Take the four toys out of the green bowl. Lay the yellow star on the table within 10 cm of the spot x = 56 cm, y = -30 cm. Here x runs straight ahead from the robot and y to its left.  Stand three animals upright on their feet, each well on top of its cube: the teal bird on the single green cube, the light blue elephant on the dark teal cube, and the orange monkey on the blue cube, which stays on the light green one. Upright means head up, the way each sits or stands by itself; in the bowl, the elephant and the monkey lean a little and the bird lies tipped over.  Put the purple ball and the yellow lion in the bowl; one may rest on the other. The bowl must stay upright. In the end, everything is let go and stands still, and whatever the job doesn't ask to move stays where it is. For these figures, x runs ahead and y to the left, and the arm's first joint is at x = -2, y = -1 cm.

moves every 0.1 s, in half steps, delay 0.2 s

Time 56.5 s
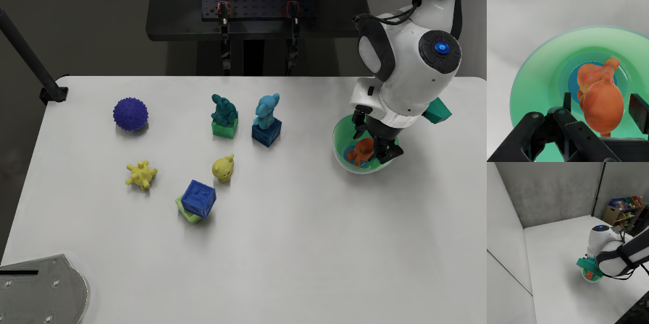C563 R572697358496600508544509411061e544544425

hold
R504500498
R504500500
R504500500
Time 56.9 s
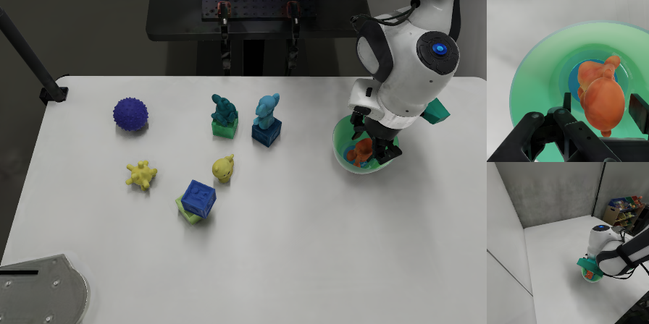C563 R571697358496600508544509411061e543545425

hold
hold
hold
hold
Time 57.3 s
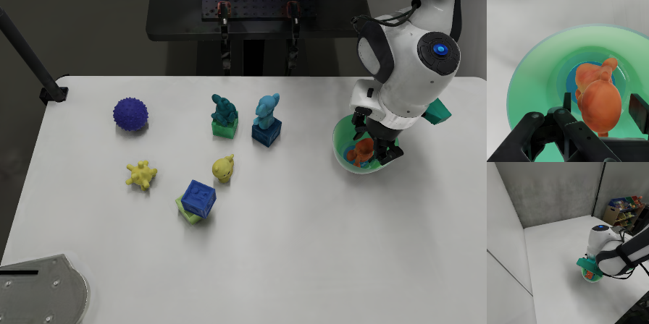C563 R572697358497600508545508411061e543545425

hold
hold
R499498503500500500460
R498498501500500500460
R498498501500500500460
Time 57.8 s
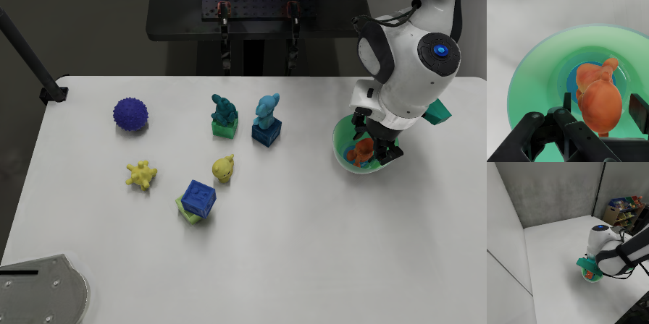C563 R572697358497600508545509411060e543545425

R498498501500500500460
R498498501498500501461
R501498502498500501470
R501498502498500501471
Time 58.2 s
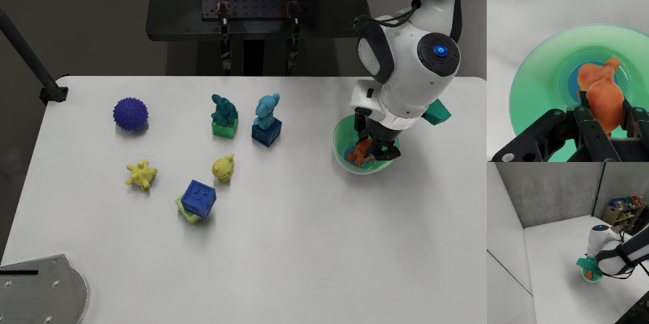C563 R572697358497600508544509411030e543545424

R501498502500500500471
R501488502
R501478502
R499458503
R499438503
R498410505
